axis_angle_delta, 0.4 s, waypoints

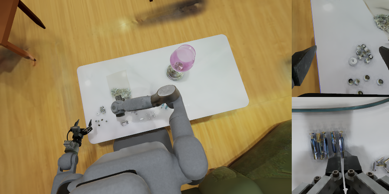R 311 59 13, 1 1 -100, 1 -100 -1, 7. L 294 335 183, 78 -20 -59, -24 -97 2, 88. Camera 193 -97 1232, 15 -3 -99, -23 -97 0

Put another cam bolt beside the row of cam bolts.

right position: 0.1 -0.1 0.0; rotation: -0.98 0.08 -0.21 0.1; gripper: 2.2
